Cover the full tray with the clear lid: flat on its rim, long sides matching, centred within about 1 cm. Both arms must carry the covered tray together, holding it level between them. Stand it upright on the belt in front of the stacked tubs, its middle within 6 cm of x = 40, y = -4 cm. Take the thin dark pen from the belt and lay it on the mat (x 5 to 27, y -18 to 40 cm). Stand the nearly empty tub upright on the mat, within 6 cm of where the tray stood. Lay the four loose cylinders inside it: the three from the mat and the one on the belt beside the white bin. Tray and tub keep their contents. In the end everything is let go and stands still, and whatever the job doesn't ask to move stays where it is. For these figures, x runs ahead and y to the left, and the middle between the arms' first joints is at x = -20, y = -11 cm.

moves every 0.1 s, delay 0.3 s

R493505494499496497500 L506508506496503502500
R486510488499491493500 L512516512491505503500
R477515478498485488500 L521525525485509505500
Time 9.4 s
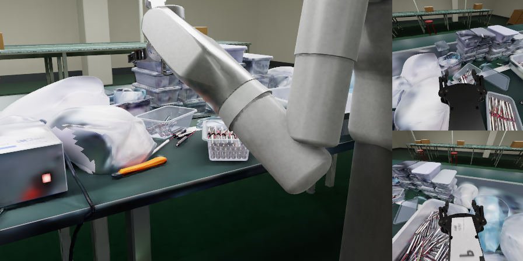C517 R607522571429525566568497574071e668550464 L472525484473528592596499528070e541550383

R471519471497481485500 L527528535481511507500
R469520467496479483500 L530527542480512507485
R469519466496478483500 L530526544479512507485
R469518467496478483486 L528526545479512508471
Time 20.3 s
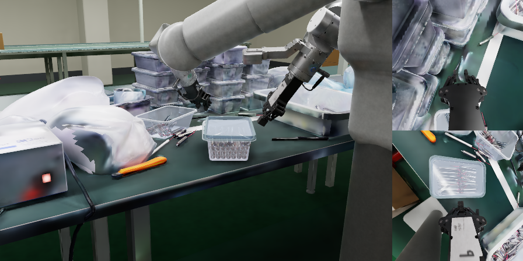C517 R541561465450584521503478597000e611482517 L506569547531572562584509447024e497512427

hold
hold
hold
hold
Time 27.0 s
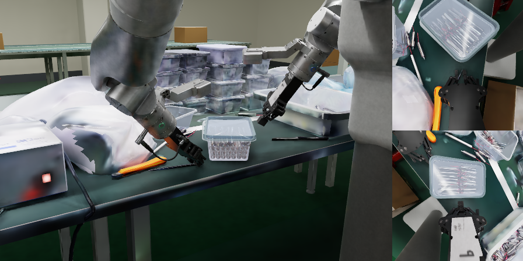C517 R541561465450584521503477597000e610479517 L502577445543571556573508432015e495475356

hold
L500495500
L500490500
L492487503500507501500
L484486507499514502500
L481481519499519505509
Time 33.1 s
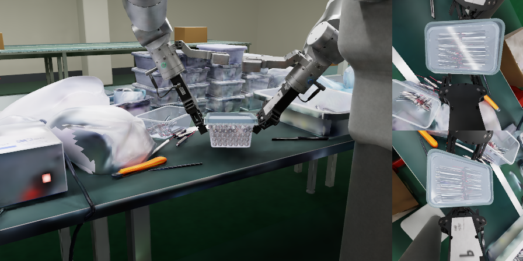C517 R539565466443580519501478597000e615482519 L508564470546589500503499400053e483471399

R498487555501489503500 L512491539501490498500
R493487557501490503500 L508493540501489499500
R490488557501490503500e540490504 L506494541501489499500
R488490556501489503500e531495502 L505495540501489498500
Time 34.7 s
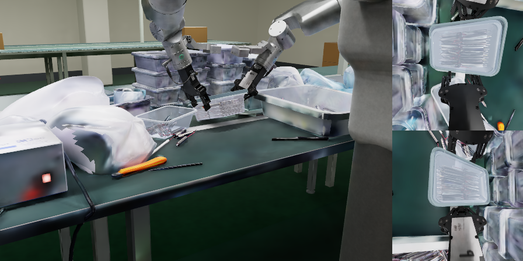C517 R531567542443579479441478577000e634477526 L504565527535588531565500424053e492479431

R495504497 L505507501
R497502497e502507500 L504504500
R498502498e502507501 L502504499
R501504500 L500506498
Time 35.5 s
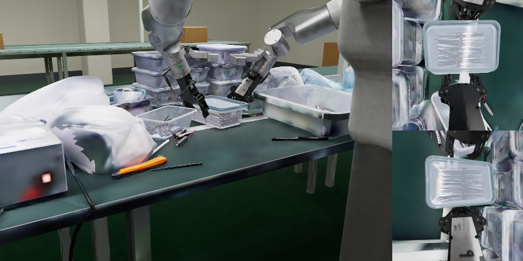C517 R530571544442578478440477577000e631483526 L504571528536588531565500424053e493483434

R501501502 L499501498
R501501502 L499501498
R501501501 L499502498
hold
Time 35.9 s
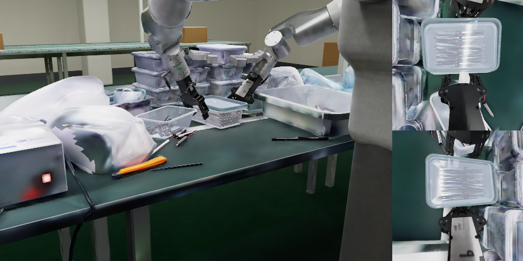C517 R530572544442578478440477577000e631484526 L503571527537588531565500424053e493483434

hold
hold
hold
R503497502502503496500 L495490496504499500500
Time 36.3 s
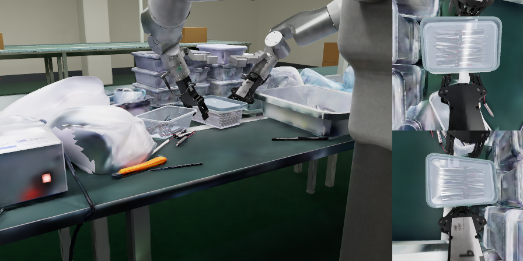C517 R530572544442578478440477577000e631482526 L503571527536588531565500424053e492483431

R506494503503507492500 L491479492507498500500
R508486504505513487500 L486461485512494501500
R511484505507517484500 L486451480515492501500
R511481504507519484514 L486462464515489502490
R511483504506521485507 L486478453515487503490e489505412
R511487508504523488513e493494497 L490499451511488503484e497513424
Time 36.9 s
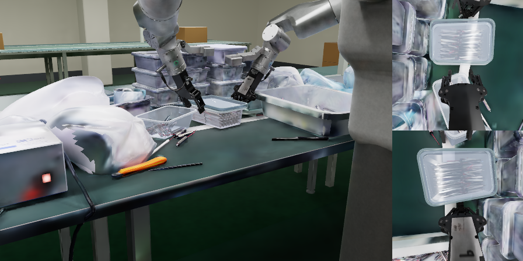C517 R535569547454589494453482586000e631476526 L498560521532583546570511430053e487480415

R510490511503524490507e492503498 L491513458508488502489
R507499510501522492513 L496516471504491501490
R503505508500519494509 L496514480502494501495
R500508504500514496508 L497509489501497501500
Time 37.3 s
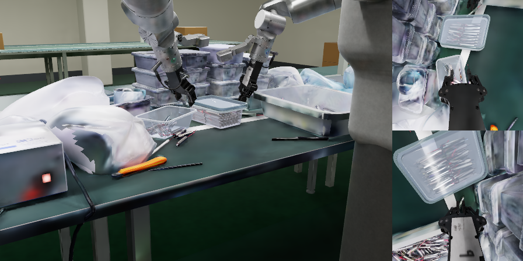C517 R541564552474596513482482597013e628472524 L493557504517575564580527447036e483480389

R498507501500510498500 L496507492500498500500
R497505498499506499500 L497503497
R498504499499504499500e491494496
R499502499e493491497
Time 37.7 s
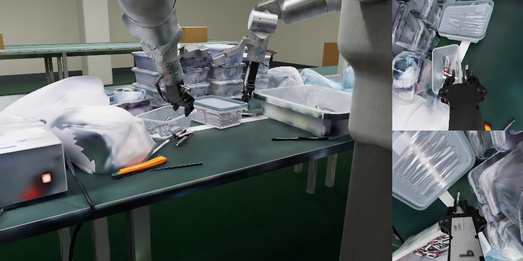C517 R542567555485597518503482598024e624475523 L491561498513574566583528453032e484482381

R500498503
hold
hold
hold
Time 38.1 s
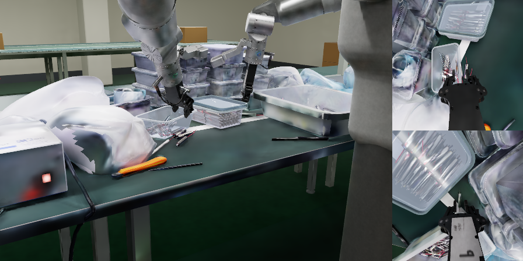C517 R542567555486597518506483598024e622475522 L491561498513574566583528453032e484482381

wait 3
L502509508
L503518516
L506521517
L505518514
L504512510500499500487
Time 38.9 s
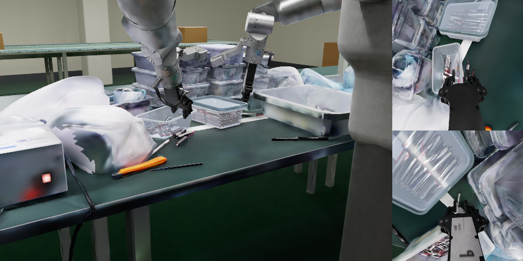C517 R542567555486597518505483598024e622474522 L491565502512573567583529453032e484483385

L503507507500499500487
L502504503499500500473
L501502501500500500480
L501500501500500500491
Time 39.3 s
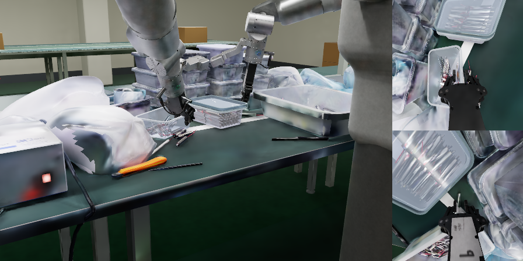C517 R542567555486597518505483598024e622474522 L492570505511573567584529454021e483485390

L501499500
L501494500
L501490500
L501481501
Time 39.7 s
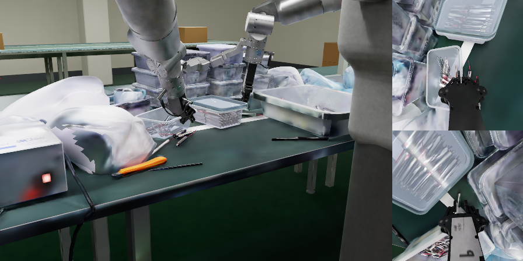C517 R542567555486597518505483598024e622474522 L492570506511574567584529454002e483485390

L500473503
L500479504
L500490503
L500497501
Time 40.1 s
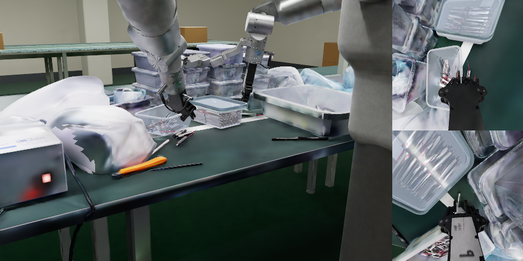C517 R542567555486597518505483598024e622474522 L492565505511575566584528453002e483484389

L500497501
L500497501
L500498501
hold
hold
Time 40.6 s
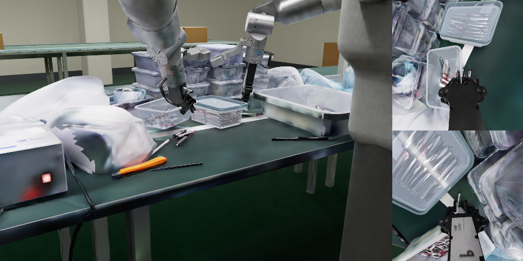C517 R542567555486597518505483598024e621475522 L492563505511574566584529454002e483483388

hold
R498513501 L508495499500502500500
R496525503 L515492497500504500500
R498529502 L524492484500507500500
R499524503 L529494471500509500500
R499515503 L531498462500511500500
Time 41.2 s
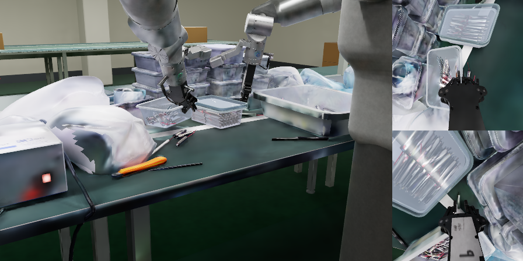C517 R540573555485597518505483598024e620477522 L496561504514574566582529450002e484482385

R500510501 L530500459500511500500
R500506500500500500489 L529502458500511499500
R501506500500500500489 L529503458500511499500
R502505500500500500480e497497498 L527505458499511500500
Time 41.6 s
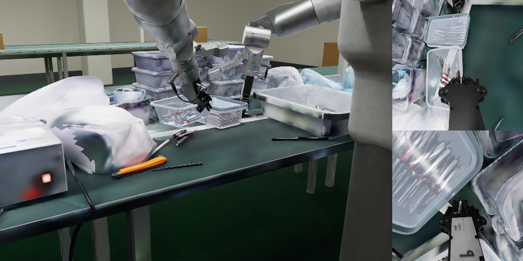C517 R540578556485597518506483598024e617481521 L507559492523574564574529440002e486481376

R502503500500500500485e496495498 L527506458499511500500
R503502502501500499491 L527508458500510499500
R503502501501500499491 L527511457500510499500
R500497499500500499491 L524514461499510499500
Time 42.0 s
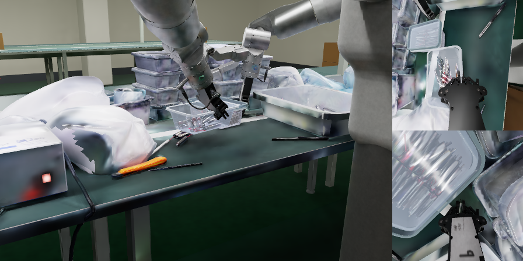C517 R539579556484597517506483598010e617481520 L518560476533574559563530428002e491481363

R496492496 L521515467499509499500
R492486495 L514516479499505499500
R489481495 L509516488499503499500
R492487497 L504513494
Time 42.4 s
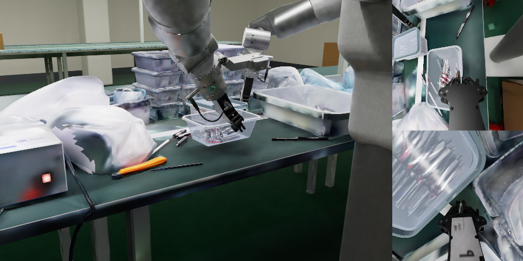C517 R540578556486597518506483598010e616479520 L528565461541573554552530420002e496481354

R496494498 L501511497
R499498499 L501507498499501500525
L501503498499501500525
L501502498499500500520
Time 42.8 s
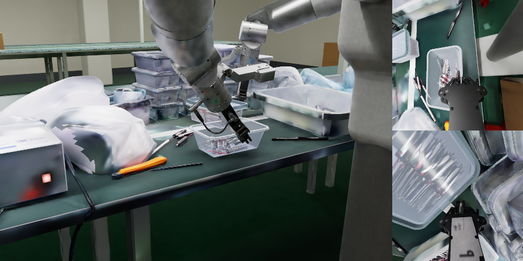C517 R537574554486597518506483598010e615477519 L530569458543573553550529418002e497481354

Re497494498 L500502499499500500505
Re497495498
hold
hold
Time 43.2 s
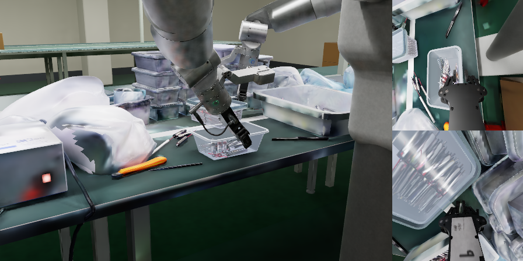C517 R537573554485597517506483598010e615477519 L530570458544573552549529418026e496481354

hold
hold
hold
hold
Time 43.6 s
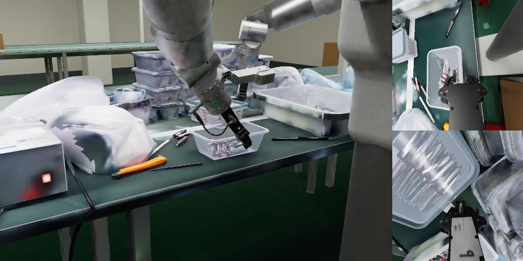C517 R537573554485597518506483598010e614476519 L530570458544574552549529418026e496482354

hold
R497493498502501504491 L495491493496498498500
R494486497503502507491 L490483487491496496500
R491477495504504514491 L478469484487492496500
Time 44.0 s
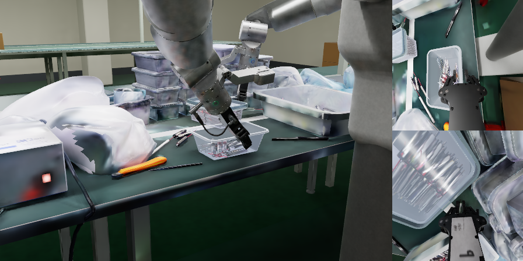C517 R537573554485597518506483598010e616476520 L530570458544574552549529418026e497481353

R488471494507505520491 L472461481483490496500
R489468492508501523491 L460466500482487500500
R489466491509496524491 L451476519483486503500
R491469485505486516491 L453490535484485506500
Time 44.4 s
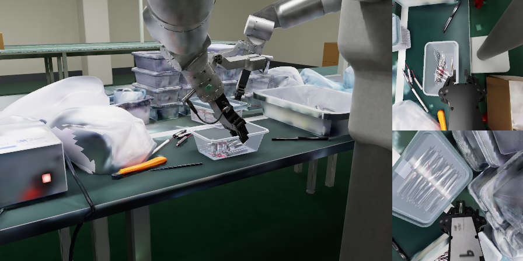C517 R533565554469591527515476596010e625474523 L524560449546580538558505419026e498481352

R493473477500478507491 L457501543485484508500
R493478473496475498491 L464510546487484510500
R496484472494475492491 L466515547488483512500
R494487470492477490491e482487494 L474518542490484511500e485509558
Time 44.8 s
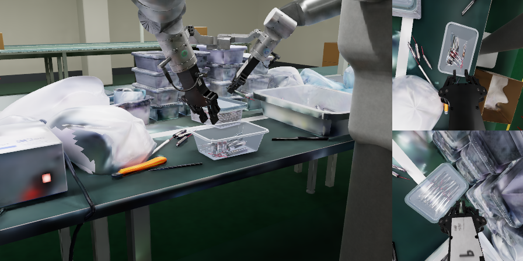C517 R528552544443580519497475597010e637470526 L503557461530592525578491439026e490481368

R494490469491478489491e475491493 L479520539492485510500e491515553
R492493461490480490491 L489519528495489507500
R492495456491482490491 L495515519497493505500
R492499446495489493491 L497510511498495503500
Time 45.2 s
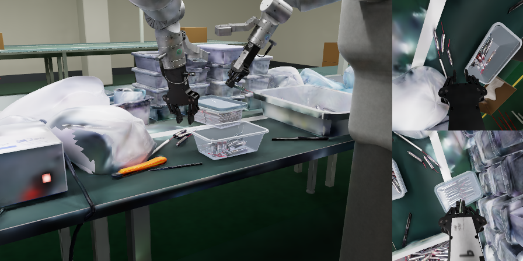C517 R527548532452587493465488593010e632465524 L492563476512598517591496458026e484482386

R491502440499496497491 L499507507499497502500
R492507430e493514501 L499503504
R493510429e491523502 Le500492503
R493517428 Le499490503
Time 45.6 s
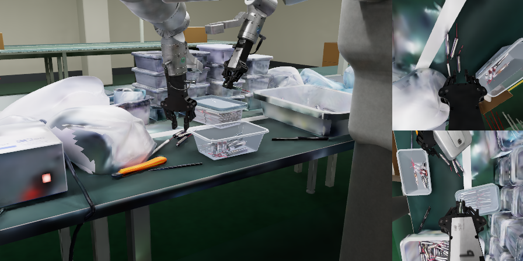C517 R523548511463591479451500587010e623464521 L491568481506599514594500466026e483485395

R493520429 L497499501
R495527434 L498499501
R495531439
R496531453
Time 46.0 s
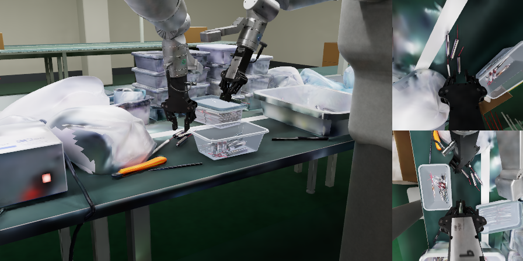C517 R520554485463591480450499587010e617472520 L491569481506599514594500466026e483484396

R497528465 Le500490503
R498522480 Le500488503
R499518486e495519495 L498499500
R499513493499500500514e498515497
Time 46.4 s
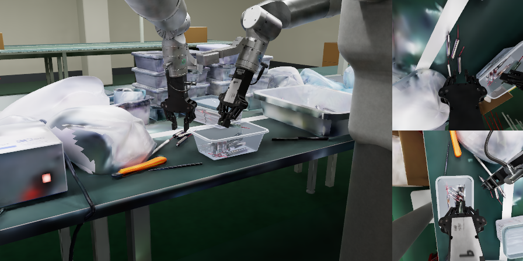C517 R518565466463590479449499586010e610482516 L491569482506599514594499466026e483483397

R499509494499500500511
R499505498500500500509
R500502499 Le500492503
Le500492502
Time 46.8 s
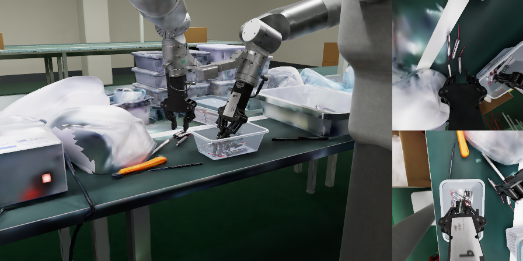C517 R518571462463590478449500586020e607487515 L491569482505599514594500466026e483481397

hold
hold
hold
R509495509 L501512502500498500500
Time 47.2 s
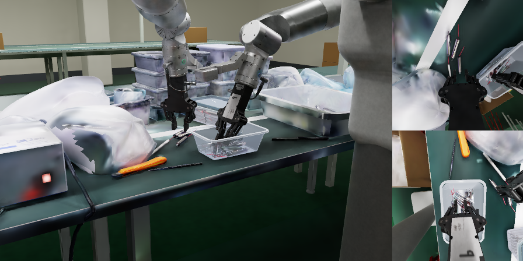C517 R518571462463590478449500586020e609487515 L491568482505599514594500466026e483480398

R518489517 L501524503500497500500
R532480531501501501500 L503527501
R541475539 L503523501
R546473545 L502515502
R547473546501500500500 L501509501e500495507
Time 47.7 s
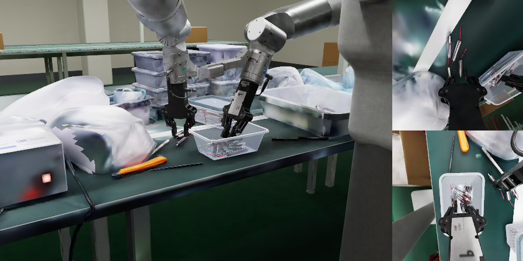C517 R525567467463590478449500586020e616484519 L491575483504599515595500468026e483482399

R549474545 L500505500500500500487e500492506
R549475545500501499500 L498503499499500501487
R544479541 L499502498499499500479
R539482538e552490497 L500501499500500500485
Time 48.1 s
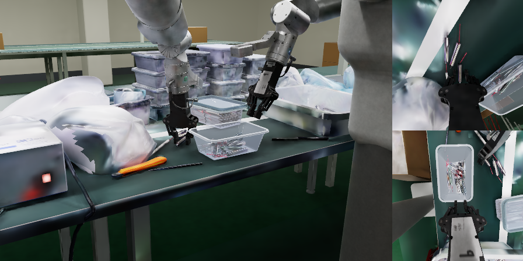C517 R544557485463590478448500586020e638475526 L492579484505599515595500468023e483483402

R529488526e539497496 L499501499500500500491
R520492518 L499501499500500500491e500492503
R513495510 L500495499500500500491e500488502
R510498508 L499489498
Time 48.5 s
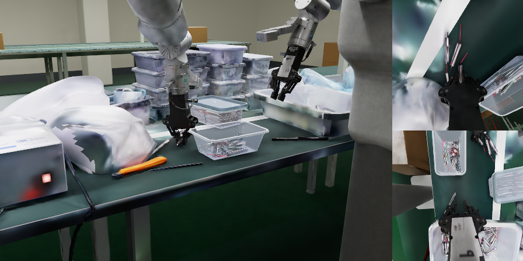C517 R560550499464591478449500586020e657469526 L492580484505599515595500468010e483481402

R505499503 L500482501
R502499501 L499480501
L500487501
L499494501
